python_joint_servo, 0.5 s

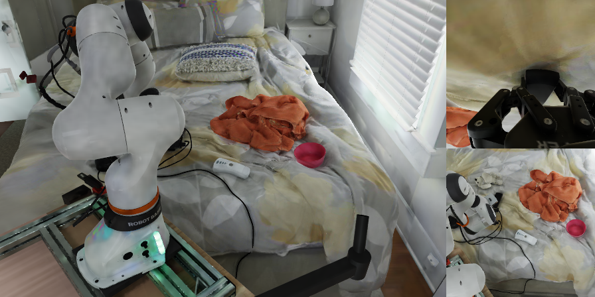R joints 69 57 -21 -119 -18 202 36, 412 475 2, 37 29 -88, -67 74 -4, 49. Camera -284 -615 825, 56 62 -55, 74 -67 0
arm.servo_j([1.196, 0.987, -0.370, -2.085, -0.322, 3.529, 0.626])
arm.gripper.move(0.049)

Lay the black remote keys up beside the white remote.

arm.servo_j([1.119, 0.594, -0.354, -2.228, -0.528, 3.122, 0.397])
arm.gripper.move(0.009)
